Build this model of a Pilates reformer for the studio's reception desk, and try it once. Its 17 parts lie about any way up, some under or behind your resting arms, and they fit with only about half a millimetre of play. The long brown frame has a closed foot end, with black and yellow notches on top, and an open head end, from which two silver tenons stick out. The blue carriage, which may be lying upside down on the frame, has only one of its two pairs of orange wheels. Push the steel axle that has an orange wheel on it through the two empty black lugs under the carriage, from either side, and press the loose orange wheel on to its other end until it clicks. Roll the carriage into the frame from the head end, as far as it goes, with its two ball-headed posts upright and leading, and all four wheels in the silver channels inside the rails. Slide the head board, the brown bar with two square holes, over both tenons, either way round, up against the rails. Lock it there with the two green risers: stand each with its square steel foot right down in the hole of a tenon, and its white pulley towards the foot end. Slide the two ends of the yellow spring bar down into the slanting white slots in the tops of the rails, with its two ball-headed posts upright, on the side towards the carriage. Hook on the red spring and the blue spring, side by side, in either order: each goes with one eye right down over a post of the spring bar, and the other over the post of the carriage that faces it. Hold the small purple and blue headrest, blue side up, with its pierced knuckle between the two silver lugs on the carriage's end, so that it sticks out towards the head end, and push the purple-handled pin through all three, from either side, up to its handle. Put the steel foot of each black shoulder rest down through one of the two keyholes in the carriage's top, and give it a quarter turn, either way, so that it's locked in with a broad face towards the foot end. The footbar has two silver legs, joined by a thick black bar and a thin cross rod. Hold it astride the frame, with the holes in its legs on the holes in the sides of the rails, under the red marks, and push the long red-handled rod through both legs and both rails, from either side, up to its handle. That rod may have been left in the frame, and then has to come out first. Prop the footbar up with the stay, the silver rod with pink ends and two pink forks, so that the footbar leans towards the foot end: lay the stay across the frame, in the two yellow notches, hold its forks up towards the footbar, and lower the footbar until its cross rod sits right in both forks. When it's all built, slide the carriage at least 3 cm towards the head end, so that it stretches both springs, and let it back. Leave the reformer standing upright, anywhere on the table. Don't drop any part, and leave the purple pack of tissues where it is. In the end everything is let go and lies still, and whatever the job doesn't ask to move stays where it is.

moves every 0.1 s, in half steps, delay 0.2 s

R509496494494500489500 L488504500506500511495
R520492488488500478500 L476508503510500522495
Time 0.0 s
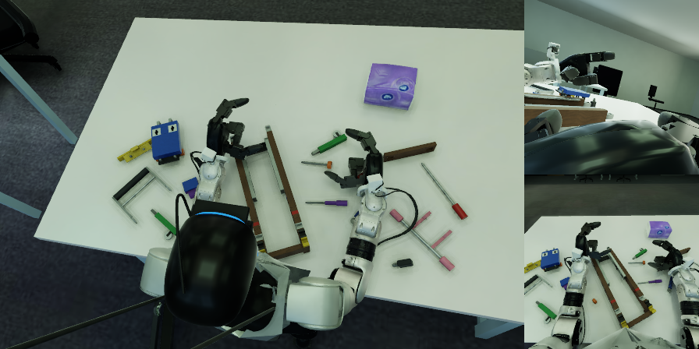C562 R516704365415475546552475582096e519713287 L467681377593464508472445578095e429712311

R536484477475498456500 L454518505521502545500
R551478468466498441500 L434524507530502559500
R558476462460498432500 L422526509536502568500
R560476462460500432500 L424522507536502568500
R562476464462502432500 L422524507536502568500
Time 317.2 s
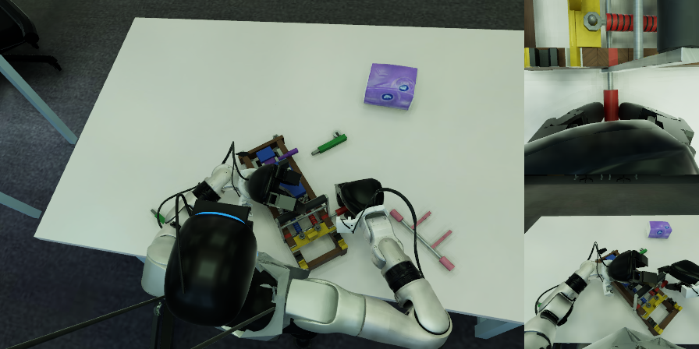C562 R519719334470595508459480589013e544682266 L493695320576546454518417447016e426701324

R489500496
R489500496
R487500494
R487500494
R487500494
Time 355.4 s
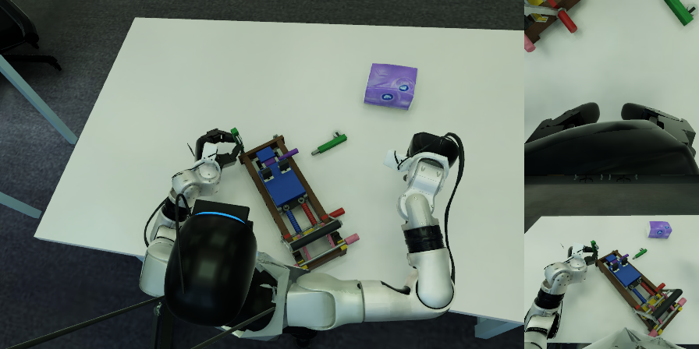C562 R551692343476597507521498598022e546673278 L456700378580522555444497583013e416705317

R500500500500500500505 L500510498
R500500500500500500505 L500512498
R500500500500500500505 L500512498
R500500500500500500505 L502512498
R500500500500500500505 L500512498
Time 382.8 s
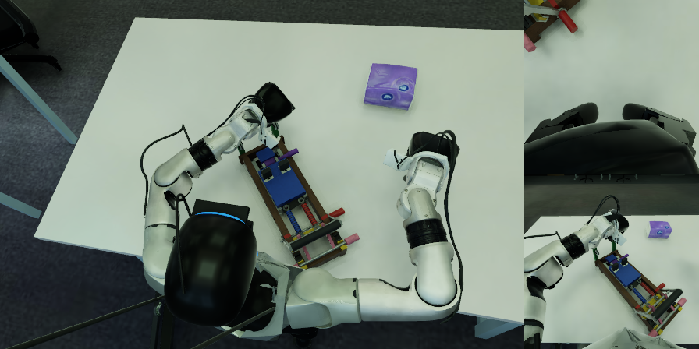C562 R551692343476597506521499598024e545662277 L484700384497597524591492541013e429673336

R500500500500500500505
R500500500500500500505
R500500500500500500505 L503502493496502503491
R500500500500500500505 L504504489494504503491
R500500500500500500505 L504504491494504503491
R500500500500500500505 L503504495
R500500500500500500505 L503506495496508503491
R500500500500500500505 L503506495498514502491
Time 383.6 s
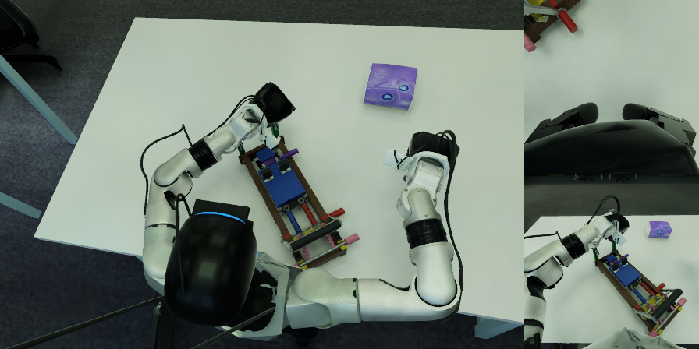C562 R551692343476597506521499598025e545662277 L484700384496597524591494541013e429673336

R500500500500500500505 L503506493498514500491
R500500500500500500505 L503506493498512500491
R500500500500500500505 L503508493498504500491
R500500500500500500505 L501508494
R500500500500500500505 L499508494498492500491
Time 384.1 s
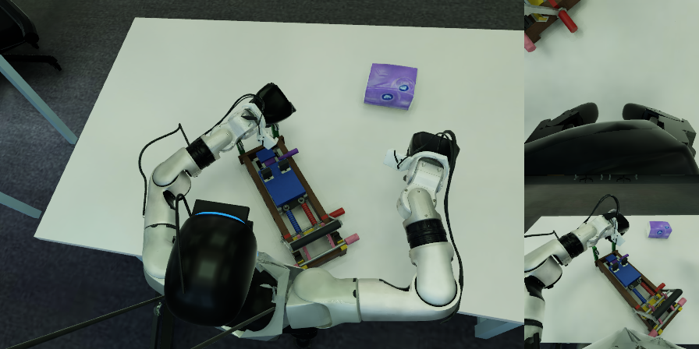C562 R551692343476597506521499598025e545662277 L484700383497597524594494535013e429673336

R500500500500500500505 L499508494496488501491
R500500500500500500505 L499510494496486501491
R500500500500500500505 L499508496498486502491
R500500500500500500505 L500508498498488502491
R500500500500500500505 L498508500498490502491
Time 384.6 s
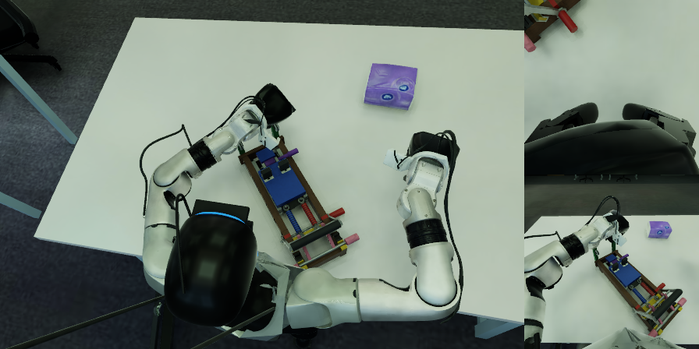C562 R551692343476597506521499598025e545662277 L484701383496597523590494542013e429673336

R500500500500500500505 L498506500498496502491
R500500500500500500505 L500506502498502502491
R500500500500500500505 L502506500500508502491
R500500500500500500505 L502506498500514502491
R500500500500500500505 L502502498500512500491
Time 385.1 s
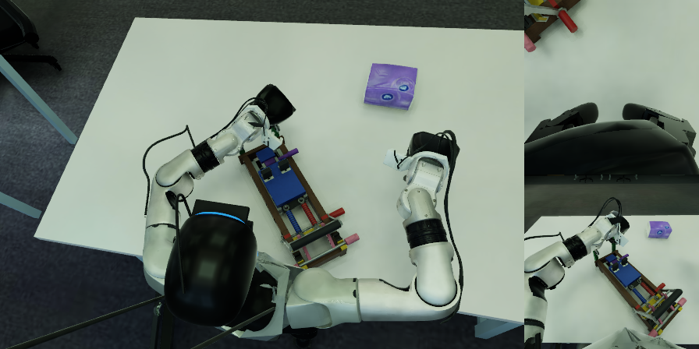C562 R551692343476597506521499598025e545662277 L484702383495597522590495544013e430674336

R500500500500500500505 L500502498498506500491
R500500500500500500505
R500500500500500500505
R500500500500500500505
R500500500500500500505 L500502500
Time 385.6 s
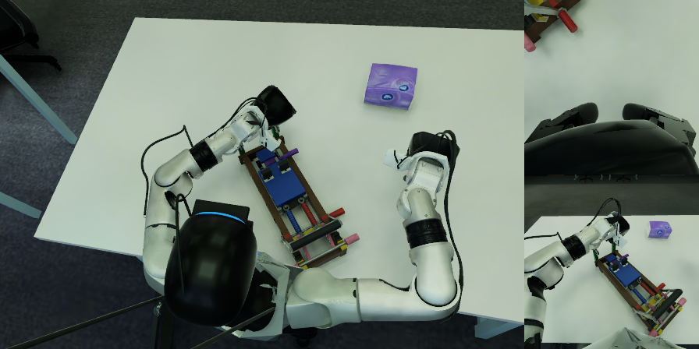C562 R551692343476597506521499598025e545662277 L484702383495597523592495540013e429674336

R500500500500500500505
R500500500500500500505 L500504500
R500500500500500500505 L500506498
R500500500500500500505 L502506498
R500500500500500500505 L500506500
R500500500500500500505 L500506500
R500500500500500500505 L500506500
R500500500500500500505 L500506498
R500500500500500500505 L500506498
R500500500500500500505 L500504500
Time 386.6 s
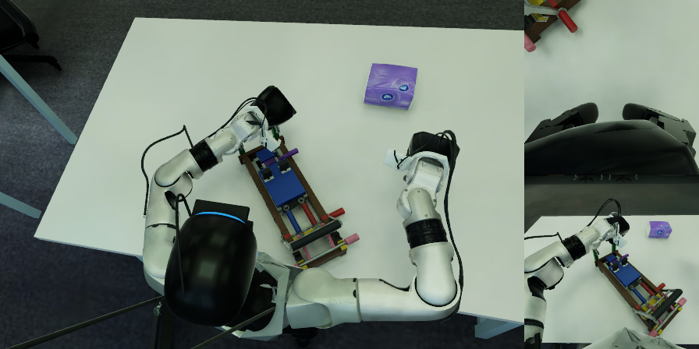C562 R551692343476597506521499598025e545662277 L484702383495597523592495540013e429674336

R500500500500500500505 L500504500
R500500500500500500505 L500504500
R500500500500500500505 L502504498
R500500500500500500505 L502504498
R500500500500500500505
R500500500500500500505 L500504498500500500520
R500500500500500500505 L500504498500500500520
R500500500500500500505 L500504498500500500516
R500500500500500500505 L502494502502500498510
R500500500500500500505 L502490502502500498508
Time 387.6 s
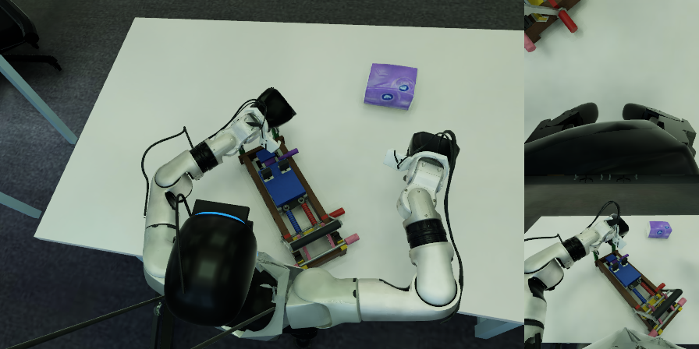C562 R551692343476597506521499598025e545662277 L484704382495598521591496540019e429675336

R500500500500500500505 L502492502502500498506
R500500500500500500505 L502492502502500498506
R500500500500500500505 L502492502502500498505
R500500500500500500505 L502494502502500500505
R500500500500500500505 L500496500500500500505
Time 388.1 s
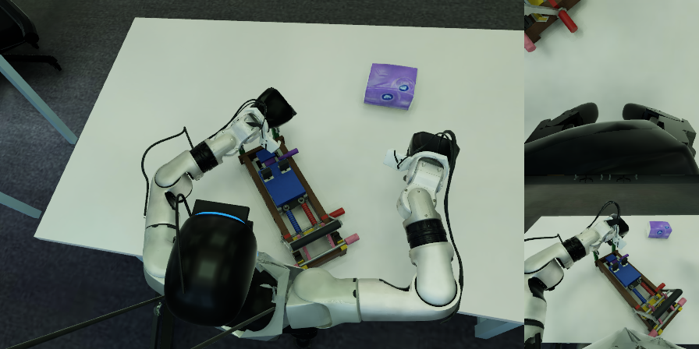C562 R551692343476597506521499598025e545662277 L484704382495598522591495540022e429675336

R500500500500500500505 L500500500500500500505
R500500500500500500505 L500502500500500500505
R500500500500500500505 L500502500500500500505
R486502501504488497540 L501476496500500500505
R474504501506476497540 L501452494500500500505
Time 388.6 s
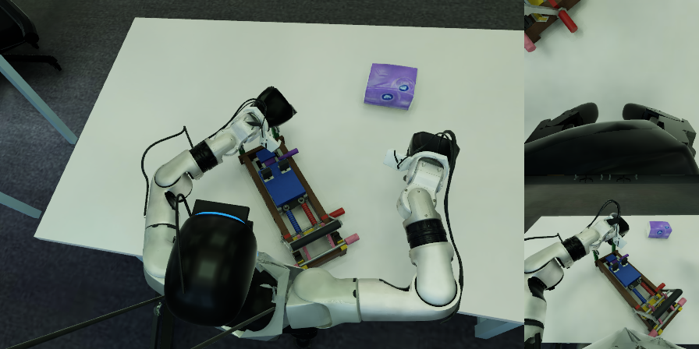C562 R551692343476597506521499598025e545662276 L484703383496597522591495540022e428674336

R445510502511450492540 L452450483487480484505
R425514504515434491540 L400466477474460468500
R411516505518424488540 L362480472467444457500
R409516503516422489531 L367484465469444457500
R411516503518422486521 L365486465472442461500
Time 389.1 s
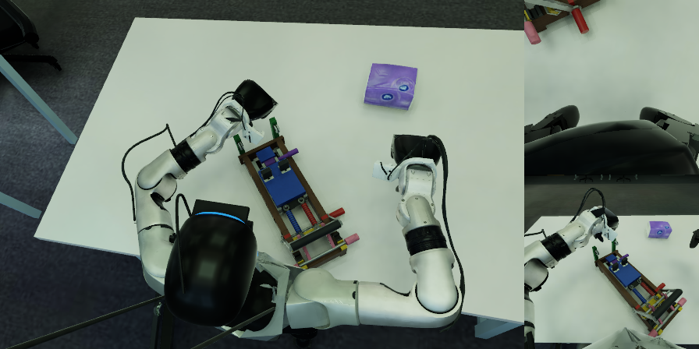C562 R541693344481598508487489599072e544661274 L469695382505599512579489560023e417672332

R413516501518422486514 L361486468477442464500
R413518501518420486510 L362486470480446471500
R414518500516422487507 L358490470481446475500
R418518499515424485506 L381490474484456481500
R416516500517424484505 L395488482489462486500
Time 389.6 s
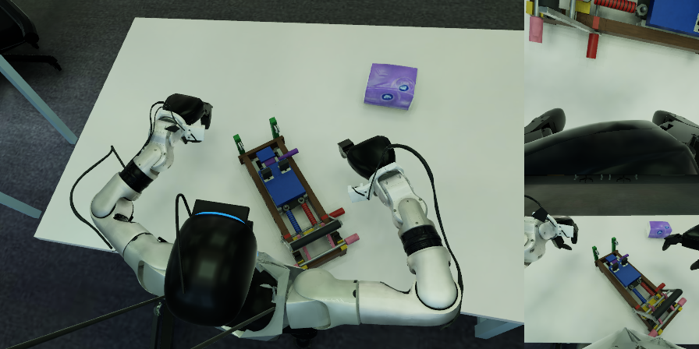C562 R523695344485598512437481576087e545663276 L439692378524597500546488588023e398672321

R417516502518424486505 L429490489492474491500
R418516499518424486505 L446494492495482495500
R418514499518424486505 L471500495498490498500
R422514499517424484500 L481504498
R420516499515424485500 L492502500
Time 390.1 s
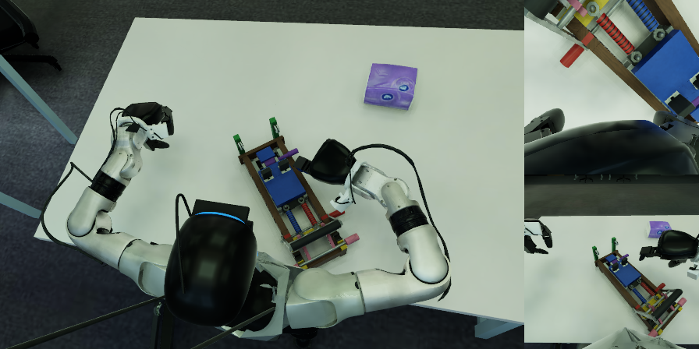C562 R505699345487597518405483525089e544669287 L421690375532595499524492597023e392668312

R422518499515426485500 L492504500
R435516498514436487500 L492504500
R447514498512444488500 L492504500
R465508499507462493500 L492502500
R473508497503472493500 L494500501
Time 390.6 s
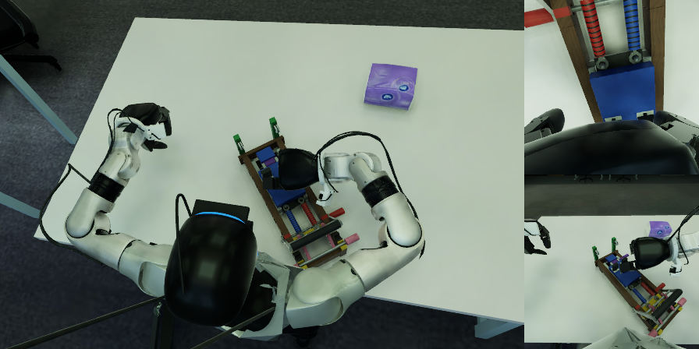C562 R486702345486596525406495466089e537672303 L420691375532595499523493597023e391667311

R487502496500486498500
R491500496500492500500
R495498495
R493498495
R493496497
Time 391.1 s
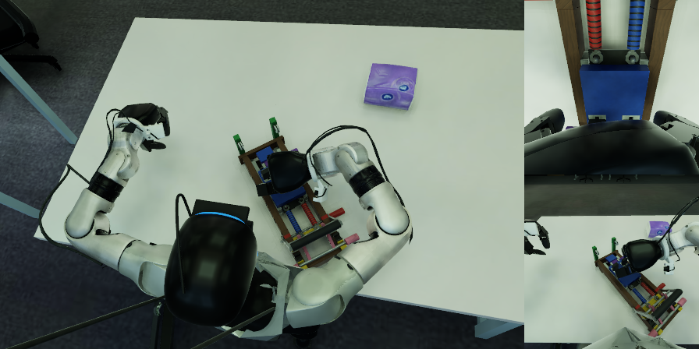C562 R484703345487596526411500455089e533672308 L419691375532595500522493597023e391667311

R493496497
R493496497
R495498497
R495498497
R496498499
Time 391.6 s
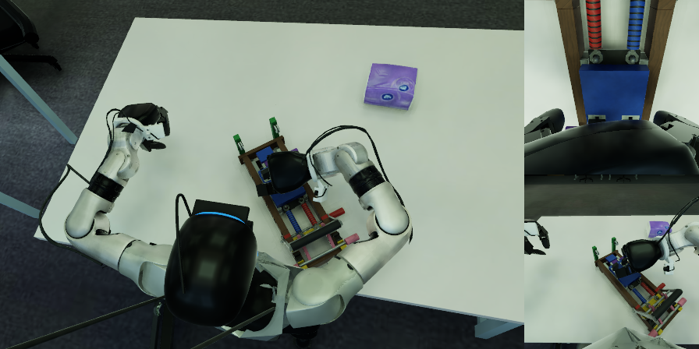C562 R484703345486596526411499455089e533672308 L419691375532595500522493597023e391667311

hold
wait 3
R500506502
R500514502
R499524504
R501532506
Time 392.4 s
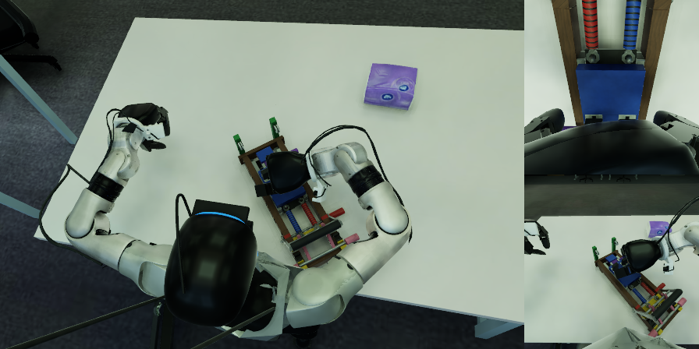C562 R483703345484596525411497454089e533673308 L419691375532595500522493597023e391667311

R503530506
R505524503
R503520504
R503520504
R503522504
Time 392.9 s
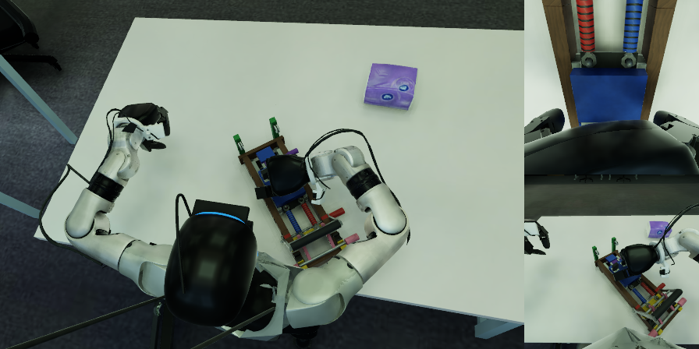C562 R482707346484596525411497454089e532675308 L419691375532595500522493597023e391667311

R502520502
R502518502
R502516502
R502514502
R504510501
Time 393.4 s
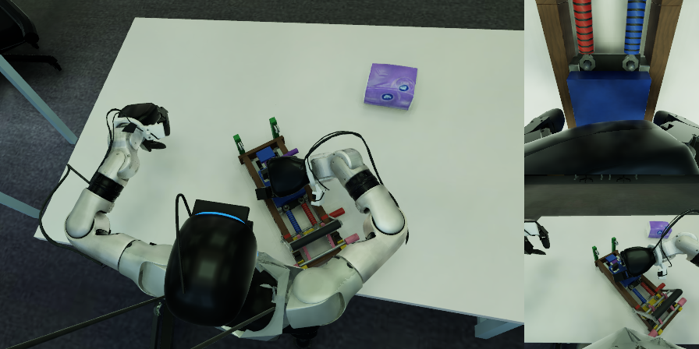C562 R482710346484596525411497454089e532676308 L419691375532595500522493597023e391667311

R504508499500502498460
R504506499500502498460
R504506499500502498460
R502504498498500500460
R502504498498500500460
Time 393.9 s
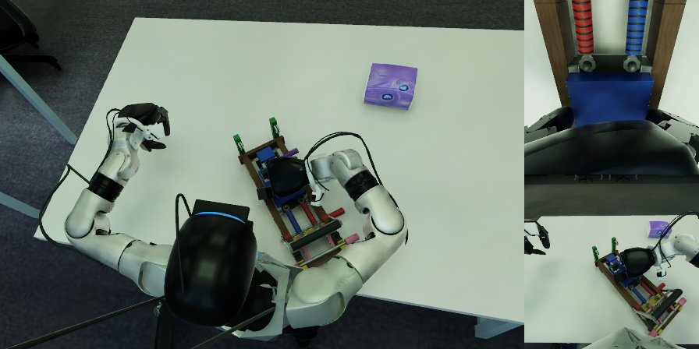C562 R482711346485595526411498455073e532677308 L419691375532595500522493597023e391667311

R502504500500500500460
R502504500
R502504498
R502504498
R502504500
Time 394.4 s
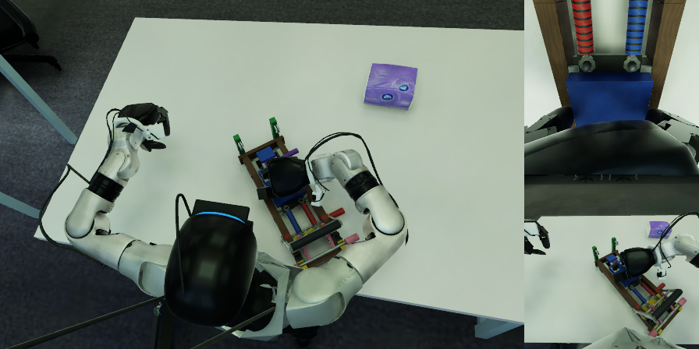C562 R482711347484595526411497455073e532677308 L419691375532595500522493597023e391667311

R502504500
hold
hold
hold
hold
